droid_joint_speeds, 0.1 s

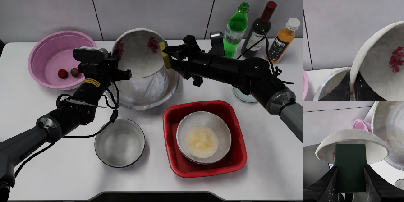R joints 22 99 -73 81 34 -1, 420 -30 276, 51 78 -37, -28 -25 -92, 34. L joints -27 93 -52 -23 -24 11, 450 124 240, 92 -28 -28, -25 -96 14, 4. Camera 2 1 846, 45 3 -89, 2 -100 -2

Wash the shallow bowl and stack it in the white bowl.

[-0.23, -0.10, 0.13, 0.01, 0.41, -0.10, 1.00, 0.00, 0.00, 0.00, 0.00, 0.00, 0.00, 1.00]
